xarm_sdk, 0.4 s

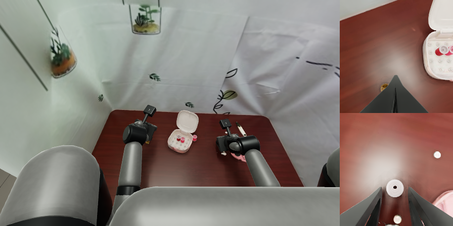R 499 -200 27, 57 13 -81, 23 -97 0, 36. L 518 150 104, 57 -31 -76, -47 -88 1, 0. Base. Camera 64 58 697, 69 0 -72, 0 -100 0
right.set_servo_cartesian([499.5, -200.4, 27.2, -179.9, -35.5, 13.2])
right.set_gripper_position(343)
left.set_servo_cartesian([517.7, 149.5, 104.4, 179.4, -40.4, -27.7])
left.set_gripper_position(0)
base.move(0.0, 0.0, 0.0)

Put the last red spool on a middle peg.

right.set_servo_cartesian([498.0, -200.1, 23.1, -179.8, -35.0, 13.0])
right.set_gripper_position(283)
left.set_servo_cartesian([517.7, 149.4, 104.4, 179.4, -40.4, -27.7])
